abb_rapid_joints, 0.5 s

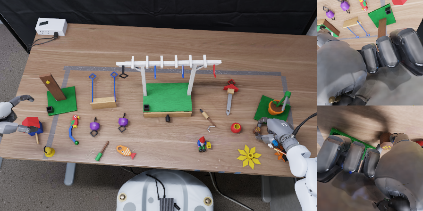R joints -81 -34 18 -103 -40 8 26, 465 -374 23, 13 30 -94, -92 39 0, 25, tips -45 -149 234, -43 -182 235, -20 -146 137, 1 -146 132, 19 -154 122. L joints 118 51 -64 -114 -6 -12 -38, 370 471 280, 16 -51 -85, 93 37 -5, 96, tips -48 118 233, -51 231 232, -8 146 136, 12 148 131, 31 153 121. Camera 26 25 1133, 43 2 -90, 5 -100 0
T_ROB_R: MoveAbsJ [-81.4,-34.0,17.5,-103.0,-39.8,8.0,26.3], vmax, fine, tool0;
T_ROB_R: g_MoveTo 25.1;
T_ROB_R: Set_thumb [-45.0,-149.4,233.8];
T_ROB_R: Set_index [-43.3,-182.2,235.0];
T_ROB_R: Set_middle [-20.3,-145.7,137.1];
T_ROB_R: Set_ring [0.6,-146.2,131.6];
T_ROB_R: Set_little [19.5,-153.7,122.0];
T_ROB_L: MoveAbsJ [117.6,50.5,-64.2,-113.5,-6.1,-11.9,-38.2], vmax, fine, tool0;
T_ROB_L: g_MoveTo 95.9;
T_ROB_L: Set_thumb [-48.3,117.7,233.3];
T_ROB_L: Set_index [-50.9,230.9,231.6];
T_ROB_L: Set_middle [-7.9,146.2,136.1];
T_ROB_L: Set_ring [12.4,147.8,130.6];
T_ROB_L: Set_little [31.0,153.5,120.7];

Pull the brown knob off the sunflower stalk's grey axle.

T_ROB_R: MoveAbsJ [-81.1,-34.0,16.9,-101.9,-40.2,8.4,25.5], vmax, fine, tool0;
T_ROB_R: g_MoveTo 0.0;
T_ROB_L: g_MoveTo 96.0;
